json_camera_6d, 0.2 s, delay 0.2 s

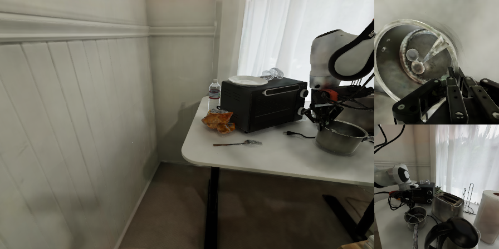R 534 12 727, 24 89 40, -95 14 27, 8. Camera 416, -1 -89 -45
{"arm": {"position": [0.534, 0.012, 0.727], "rotation": [-0.182, 0.444, -0.878, -0.953, 0.140, 0.268], "gripper": 0.008}}

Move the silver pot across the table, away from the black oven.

{"arm": {"position": [0.533, -0.001, 0.713], "rotation": [-0.177, 0.434, -0.883, -0.953, 0.150, 0.264], "gripper": 0.000}}
